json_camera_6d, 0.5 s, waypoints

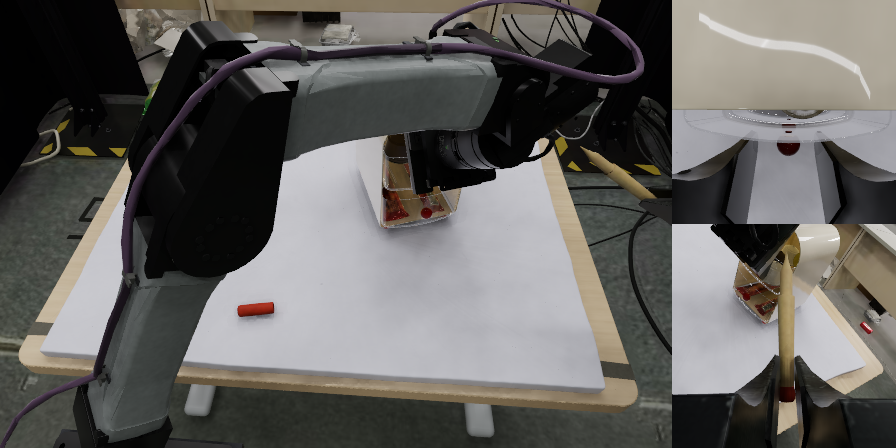R 338 -27 494, -82 -42 39, 52 -83 19, 11. L 126 -65 619, -17 -11 98, 97 -19 15, 46. Camera 557, -3 -66 -75
{"right": {"position": [0.338, -0.027, 0.494], "rotation": [-0.245, -0.361, -0.900, 0.521, -0.832, 0.191], "gripper": 0.011}, "left": {"position": [0.126, -0.065, 0.619], "rotation": [-0.171, -0.975, -0.139, 0.970, -0.191, 0.150], "gripper": 0.046}}

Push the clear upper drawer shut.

{"right": {"position": [0.338, -0.027, 0.494], "rotation": [-0.245, -0.362, -0.899, 0.522, -0.831, 0.193], "gripper": 0.000}, "left": {"position": [0.126, -0.067, 0.619], "rotation": [-0.171, -0.973, -0.153, 0.968, -0.194, 0.156], "gripper": 0.045}}
